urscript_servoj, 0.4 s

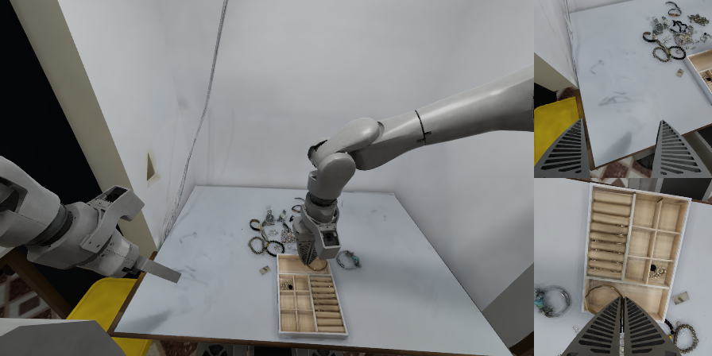R joints 21 -40 -126 -116 -17 20 57, 163 -96 49, 9 2 -100, -14 99 0, 3. L joints 154 75 -73 -143 -132 65 48, 62 274 145, 38 -14 -91, -35 -94 0, 119. Base. Camera -236 23 577, 85 0 -53, 1 -100 2
servoj([0.3737, -0.6935, -2.1963, -2.0169, -0.3021, 0.3493, 1.0008]) # right
rq_move(249) # right
servoj([2.6823, 1.3105, -1.2823, -2.5010, -2.3075, 1.1323, 0.8304]) # left
rq_move(2) # left
set_base([0.000, 0.000, 0.0000])

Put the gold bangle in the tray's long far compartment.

servoj([0.3428, -0.6821, -2.2061, -2.0005, -0.3308, 0.3370, 0.9822]) # right
rq_move(255) # right
rq_move(3) # left
